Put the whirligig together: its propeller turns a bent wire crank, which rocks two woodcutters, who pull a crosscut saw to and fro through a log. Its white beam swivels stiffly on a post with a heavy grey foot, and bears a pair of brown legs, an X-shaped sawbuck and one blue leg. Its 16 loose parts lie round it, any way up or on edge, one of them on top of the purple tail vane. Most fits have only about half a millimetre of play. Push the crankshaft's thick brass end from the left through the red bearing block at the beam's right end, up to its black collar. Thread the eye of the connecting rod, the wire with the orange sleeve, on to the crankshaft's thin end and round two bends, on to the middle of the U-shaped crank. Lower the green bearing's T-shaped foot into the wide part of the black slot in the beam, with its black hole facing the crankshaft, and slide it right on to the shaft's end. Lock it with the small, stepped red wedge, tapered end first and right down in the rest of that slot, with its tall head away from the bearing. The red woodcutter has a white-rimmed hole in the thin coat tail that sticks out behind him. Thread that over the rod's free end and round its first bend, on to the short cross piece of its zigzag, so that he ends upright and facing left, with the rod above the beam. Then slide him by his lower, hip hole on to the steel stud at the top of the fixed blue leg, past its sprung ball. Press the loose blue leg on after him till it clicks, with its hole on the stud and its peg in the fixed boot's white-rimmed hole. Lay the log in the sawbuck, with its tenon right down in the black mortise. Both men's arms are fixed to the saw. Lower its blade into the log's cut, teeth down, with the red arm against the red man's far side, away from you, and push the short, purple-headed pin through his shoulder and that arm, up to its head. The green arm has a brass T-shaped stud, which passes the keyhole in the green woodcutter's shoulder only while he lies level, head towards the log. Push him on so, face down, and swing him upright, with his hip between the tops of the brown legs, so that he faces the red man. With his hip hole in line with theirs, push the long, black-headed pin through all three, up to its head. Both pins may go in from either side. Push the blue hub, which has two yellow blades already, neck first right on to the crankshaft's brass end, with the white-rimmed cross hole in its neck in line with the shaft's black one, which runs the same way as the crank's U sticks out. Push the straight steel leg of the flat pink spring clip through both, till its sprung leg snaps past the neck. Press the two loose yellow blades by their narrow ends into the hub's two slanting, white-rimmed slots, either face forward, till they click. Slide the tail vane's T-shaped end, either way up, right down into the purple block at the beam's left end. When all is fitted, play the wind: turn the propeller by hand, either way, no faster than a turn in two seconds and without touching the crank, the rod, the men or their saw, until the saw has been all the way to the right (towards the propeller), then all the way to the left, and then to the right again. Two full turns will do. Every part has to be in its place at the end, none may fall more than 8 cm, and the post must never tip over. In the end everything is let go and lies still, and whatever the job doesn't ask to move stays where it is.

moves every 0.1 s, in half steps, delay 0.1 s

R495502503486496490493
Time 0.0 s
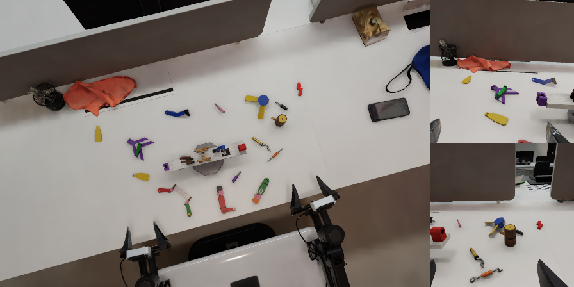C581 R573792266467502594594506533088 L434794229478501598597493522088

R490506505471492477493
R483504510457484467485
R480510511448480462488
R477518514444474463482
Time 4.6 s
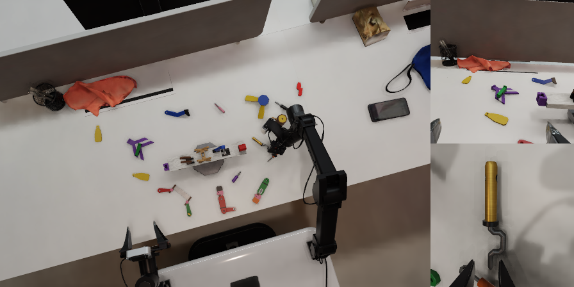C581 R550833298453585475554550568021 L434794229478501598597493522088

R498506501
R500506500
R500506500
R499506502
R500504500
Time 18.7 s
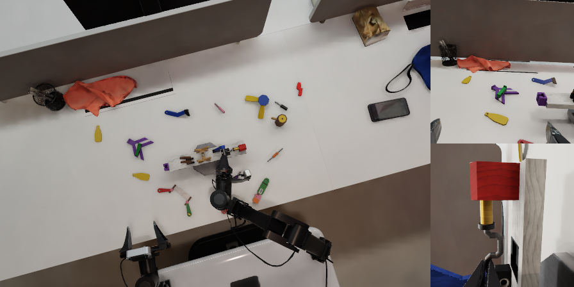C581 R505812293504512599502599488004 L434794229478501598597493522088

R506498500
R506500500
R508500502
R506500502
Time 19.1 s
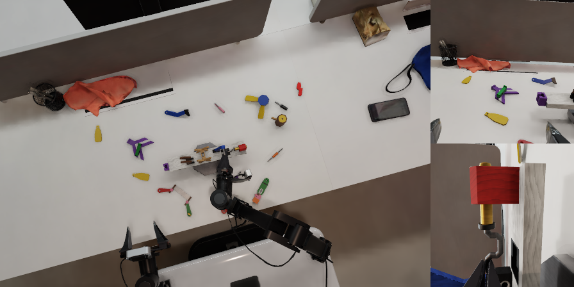C581 R505812294504513599501599487004 L434794229478501598597493522088

R506500502
R505500504
R505498504
R503498503
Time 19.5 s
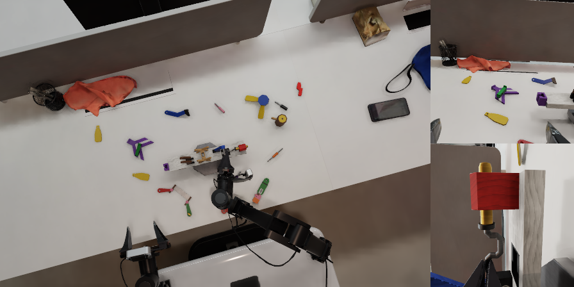C581 R506812294505513599501599487004 L434794229478501598597493522088

R504498501
R504498501
R504496501
R504496501
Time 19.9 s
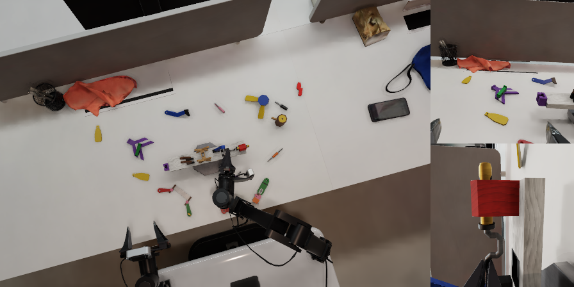C581 R507812294505513599501599487004 L434794229478501598597493522088

R504496499
R504496499
R504498499
R506498500
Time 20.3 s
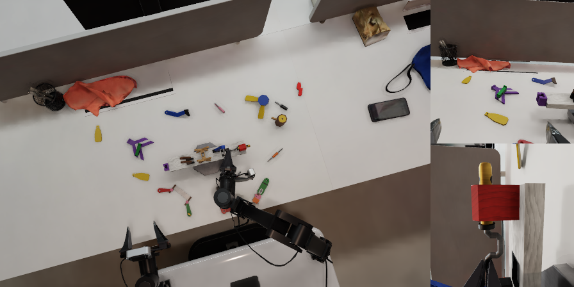C581 R508812294504513599501599487004 L434794229478501598597493522088

R506498500
R506500500
hold
R502500501
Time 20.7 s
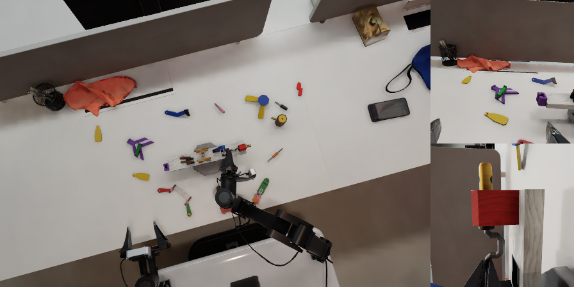C581 R509812294504513599500599487004 L434794229478501598597493522088

hold
R502498501
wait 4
R502498501500502500514
R502498501500502500512
R502500501500500500509
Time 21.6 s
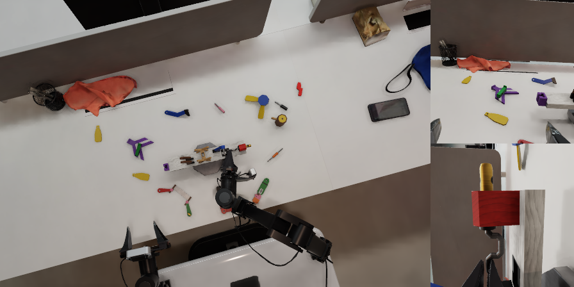C581 R510811295505512599500599488014 L434794229478501598597493522088

R496502499
R496502499
R496502499
R496500486
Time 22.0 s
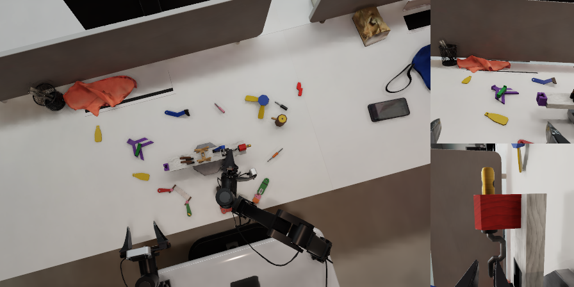C581 R510811295505512599500599488014 L434794229478501598597493522088

R497498474
R498498464
R500498463
R501498467
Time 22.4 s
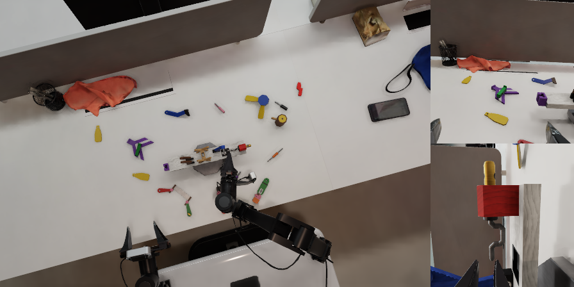C581 R509811289503513599500599487014 L434794229478501598597493522088

R503498476
R506500481
R505500483
R503500482
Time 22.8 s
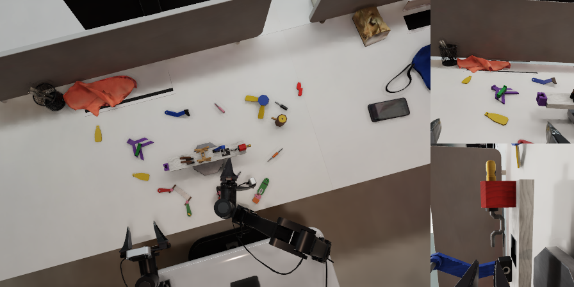C581 R509810285503513599500599487014 L434794229478501598597493522088

R503500482
R503500482
R502500484
R503500490
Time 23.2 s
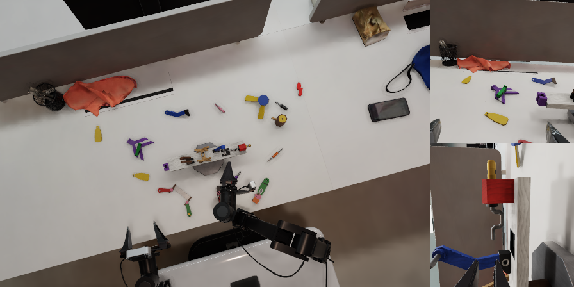C581 R508810282503512599500599488014 L434794229478501598597493522088

R505502497
R504502499
R504502499
hold
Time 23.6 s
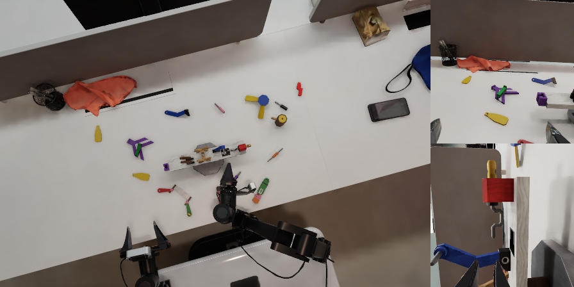C581 R508810282504512599500599488014 L434794229478501598597493522088

hold
hold
hold
R503492503495496482500
R507482504491492464500
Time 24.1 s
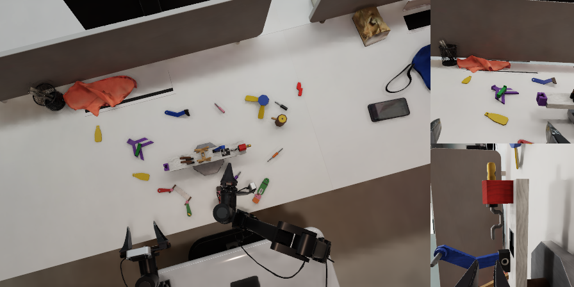C581 R509810282504513599503599487014 L434794229478501598597493522088

R515472506486484440500
R521472506482478426500
R530474502478476417500
R537480496477474414500
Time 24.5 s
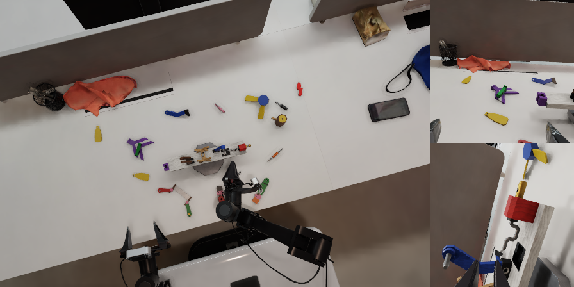C581 R513802283501522598541589480014 L434794229478501598597493522088

R546486490475472414500
R551488488472470415500
R552502492472468417500
R551512498471468419500
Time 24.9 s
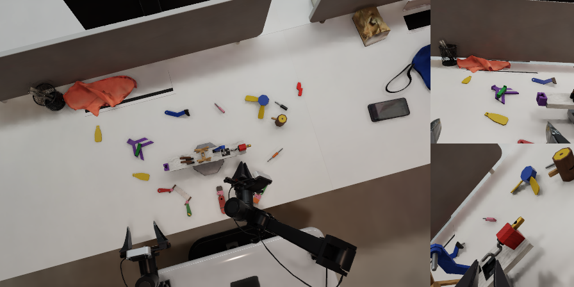C581 R523799281500537593582553479014 L434794229478501598597493522088

R542526512469466420505
R535536524468464422505
R532542528465460426500
R532546526462456429500
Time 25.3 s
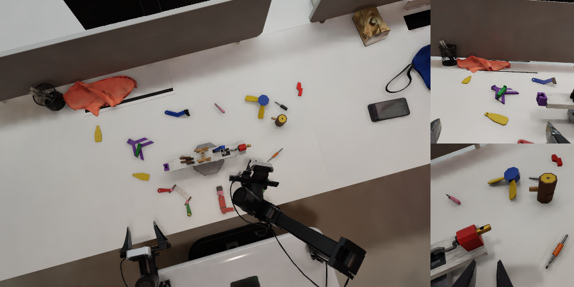C581 R531804285504554584599506491019 L434794229478501598597493522088

R535546523459452432500
R539546517458450436500
R542542512456448442500
R543542508455444446500
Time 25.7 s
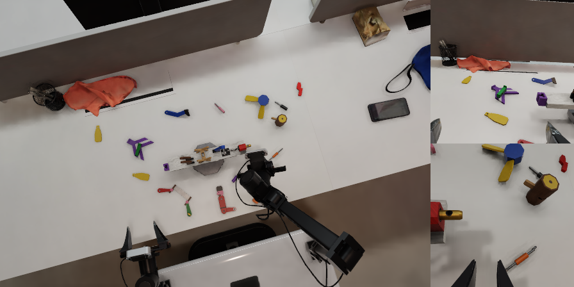C581 R540812289508572569592469522019 L434794229478501598597493522088

R545538502454440451500
R547538497451436455500
R548532491450432465500
R550530485448430471500
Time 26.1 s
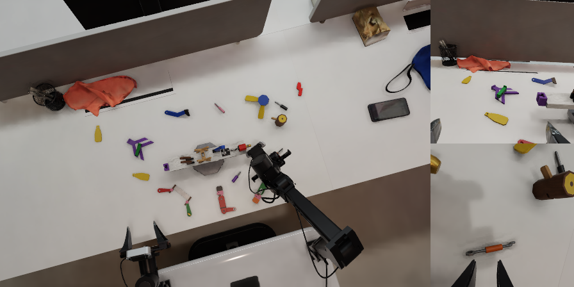C581 R550818289509587548566459563019 L434794229478501598597493522088

R546524478449426481505
R545520473449424488505
R542512468451422498500
R539506465452420507500
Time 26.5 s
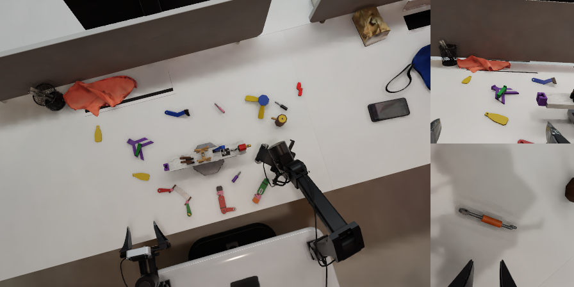C581 R561821286502598522529479593023 L434794229478501598597493522088

R534496462459418519500
R530488461463420529500
R516486473469422541500
R504488485476422549500
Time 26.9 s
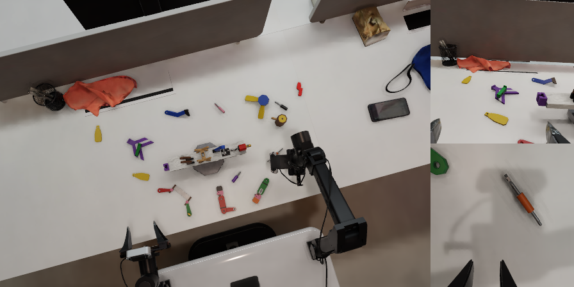C581 R569819282484599496485501599023 L434794229478501598597493522088

R484502514483426558500
R469514537490430564500
R465526550498440566500
R469528551504448568500
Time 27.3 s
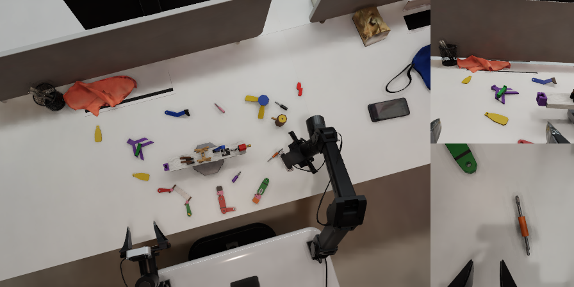C581 R567822290457588478446495584023 L434794229478501598597493522088

R474520538505464555500
R480514526504476543500
R485500510503488526500
R487494501499496516500
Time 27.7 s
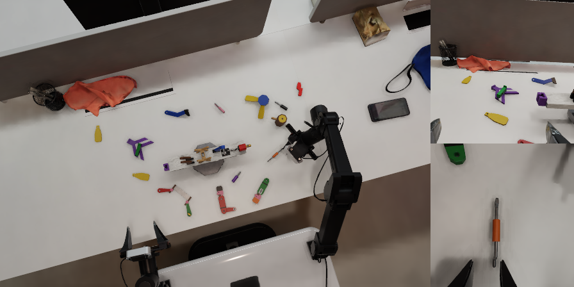C581 R565827297442576472435476572023 L434794229478501598597493522088

R491492495497500510500
R491492495496502507500
R493494496496502507500
R493494496496502507500
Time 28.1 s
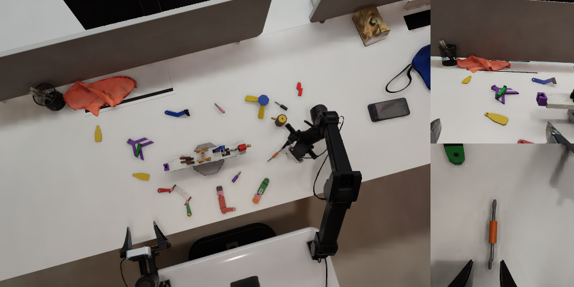C581 R564827297441575472434475571023 L434794229478501598597493522088

R495496496496502505500
R497498497
hold
hold
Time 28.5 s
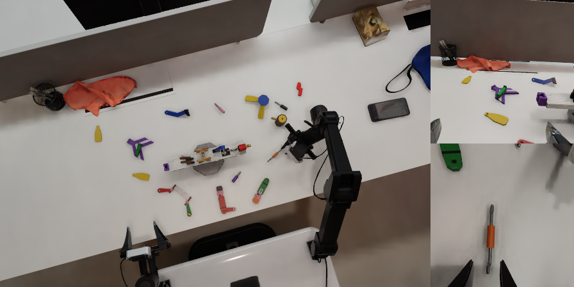C581 R563826296439574472435474572023 L434794229478501598597493522088

hold
R491512495
R483522493
R483524495
R482518497
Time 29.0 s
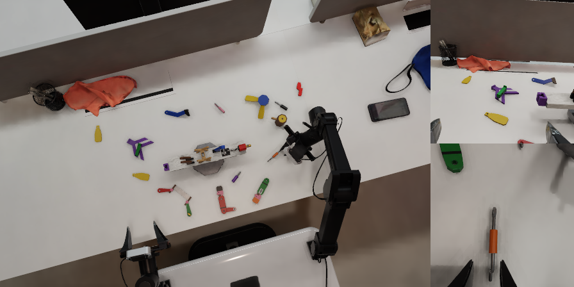C581 R562829295439573471435475572023 L434794229478501598597493522088

R484516498
R485512500
R489506501
R491504502
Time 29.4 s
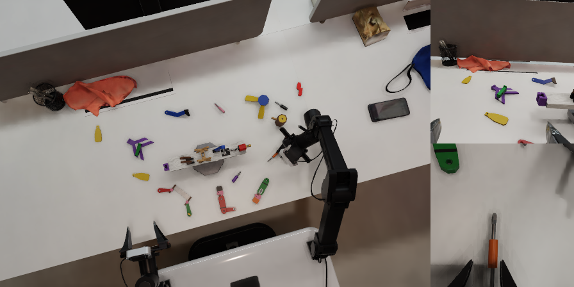C581 R559832294439573470435475572023 L434794229478501598597493522088

R489504501
R489502501
R489504501
R489504501
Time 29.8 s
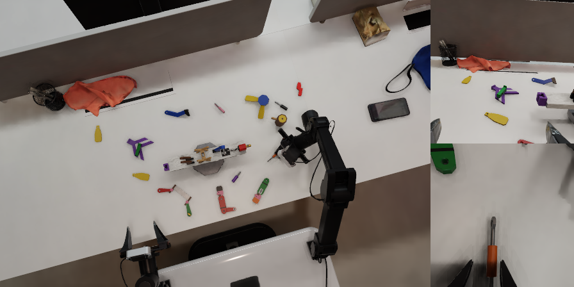C581 R558834293439573470435475572023 L434794229478501598597493522088

R491502502
R493498502
R497496503
R497494503
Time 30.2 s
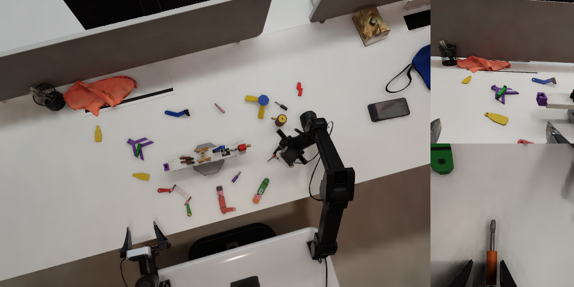C581 R557835293439573470435475572023 L434794229478501598597493522088

R499494504
R499494504
R499496504
hold
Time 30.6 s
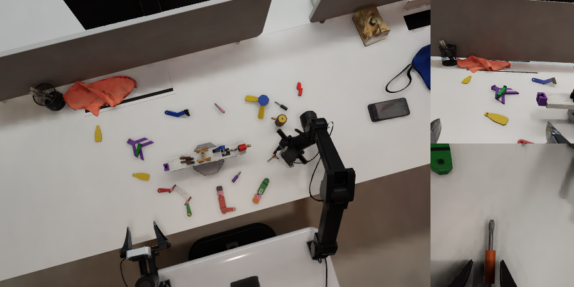C581 R557835293439574471436474572023 L434794229478501598597493522088

hold
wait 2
R500500500501500502476
R500500500501500502476
R500500500500500500488
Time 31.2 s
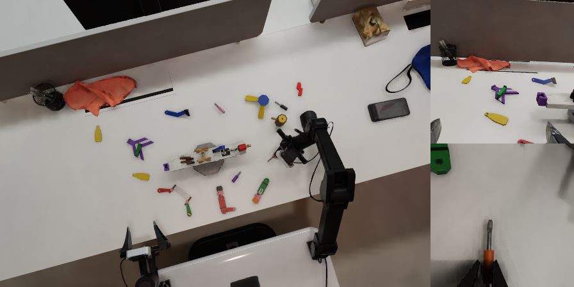C581 R557835293438573472436473572008 L434794229478501598597493522088

R500500500500500500493
R502500501500500500493
R502500501500500500493
R500500500
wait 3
R500482500
R501464498
R501456498
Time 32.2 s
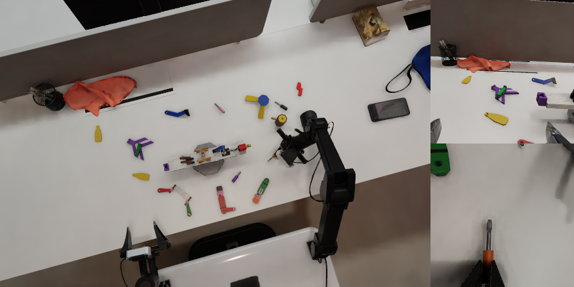C581 R557832293438573472436473572008 L434794229478501598597493522088

R501460498
R501478496
R501492496
hold
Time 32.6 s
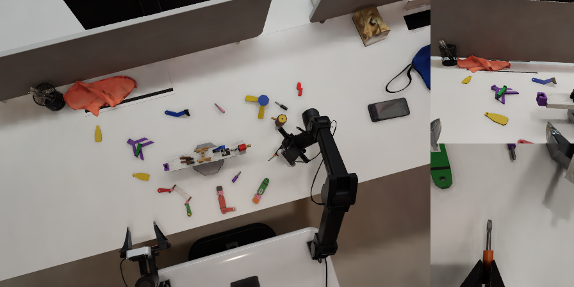C581 R557827293438573472436473572008 L434794229478501598597493522088

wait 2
R489498487494504486492
R480498476487508471492
R468496458486520448493
R465496448486530434492
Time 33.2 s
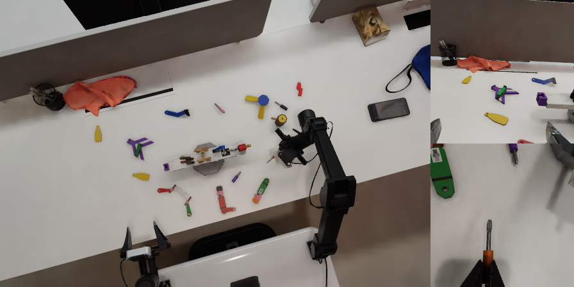C581 R553826288448580470436487576008 L434794229478501598597493522088

R468490451496544428493
R475490457504552428492
R483482466517560434493
R483478472527566441492
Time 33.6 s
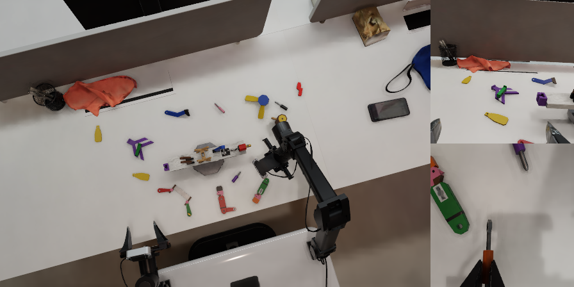C581 R546822278480596480458510590008 L434794229478501598597493522088

R484470477538570455493
R485466481543572465493
R485458487550574479492
R484454489556574487492
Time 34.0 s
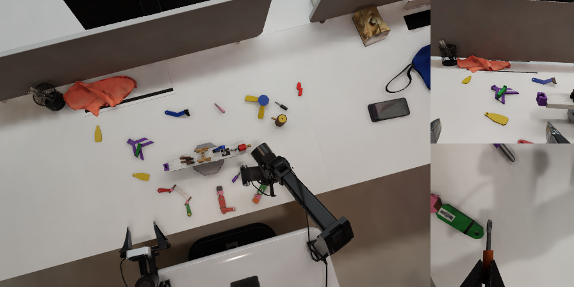C581 R542815271502600507497493600008 L434794229478501598597493522088

R484450489558572500493
R484446491559570511492
R477450502560568523492
R466458511560566530492
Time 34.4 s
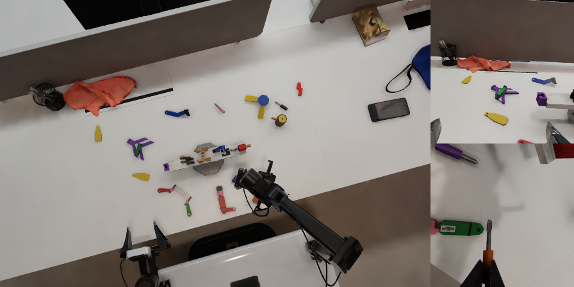C581 R538805267507592538536462585008 L434794229478501598597493522088

R434486535559562540492
R409510557557560548492
R397526562554556553492
R399526556551552554492
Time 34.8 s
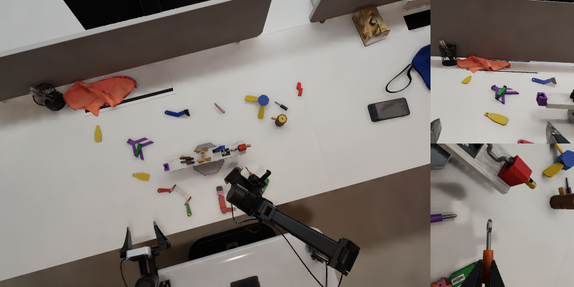C581 R524807273504578563571453553008 L434794229478501598597493522088

R419518541543542548492
R439510532536534541492
R455502525530526534492
R463504519525522528492
